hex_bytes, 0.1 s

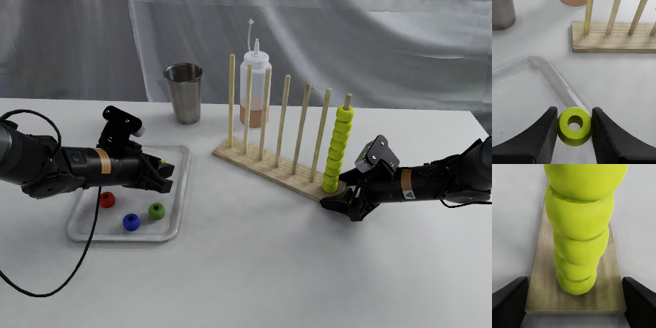R 182 501 485, -69 58 43, 54 2 84, 71. L -146 443 483, 49 58 65, 81 -3 -58, 27. Camera 513, 1 67 74, 100 -2 0

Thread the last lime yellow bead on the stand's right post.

8008008008008008005EE88088C8028238217E4E16
